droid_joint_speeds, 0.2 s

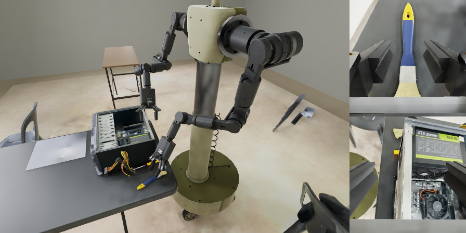R joints -78 74 59 -99 47 72 -62, 413 -48 219, 16 62 -77, 98 0 20, 78. L joints -83 -101 147 -69 48 73 -91, 464 206 57, 53 20 -82, 35 -94 -1, 40. Torso joints 340. Base. Camera 586 860 876, -29 -77 -56, -94 35 0

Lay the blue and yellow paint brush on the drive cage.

[0.00, 0.00, 0.00, 0.00, 0.00, 0.00, 0.00, 0.00, -0.05, 0.00, -0.02, 0.15, 0.00, -0.10, -0.06, 0.46, 0.000, 0.000, 0.000, 0.00]
